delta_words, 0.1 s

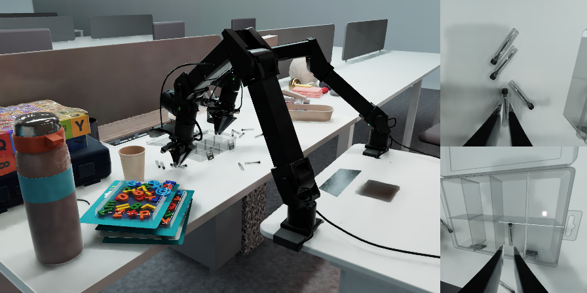R -6 399 1192, -28 95 -11, 61 26 75, 13. L -126 441 1018, -22 97 14, 55 0 84, 8. Camera 465, 0 36 93, 100 0 0

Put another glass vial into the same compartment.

R right 15 up 6 away 30 tipaway 1 ccw 2 open 1 L right 7 up 22 away 7 tipaway 0 close 6
